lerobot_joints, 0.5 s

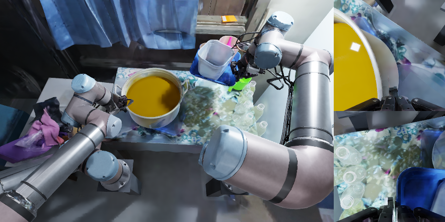R joints 67 -107 110 -92 -81 -5, 402 -286 298, 5 15 -99, 30 94 16, 5. L joints 67 -125 146 -127 -101 -60, 301 270 163, 19 -27 -94, -56 76 -33, 0. Camera -163 18 969, 50 3 -87, 2 -100 -2
{"right_j1.pos": 66.9, "right_j2.pos": -106.9, "right_j3.pos": 110.2, "right_j4.pos": -92.0, "right_j5.pos": -81.0, "right_j6.pos": -5.1, "right_grip.pos": 6, "left_j1.pos": 67.2, "left_j2.pos": -125.4, "left_j3.pos": 145.9, "left_j4.pos": -126.6, "left_j5.pos": -100.7, "left_j6.pos": -59.9, "left_grip.pos": 0}

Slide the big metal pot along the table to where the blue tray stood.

{"right_j1.pos": 66.9, "right_j2.pos": -106.9, "right_j3.pos": 110.2, "right_j4.pos": -92.0, "right_j5.pos": -81.0, "right_j6.pos": -5.1, "right_grip.pos": 0, "left_j1.pos": 62.6, "left_j2.pos": -120.9, "left_j3.pos": 144.2, "left_j4.pos": -131.5, "left_j5.pos": -99.5, "left_j6.pos": -64.1, "left_grip.pos": 1}
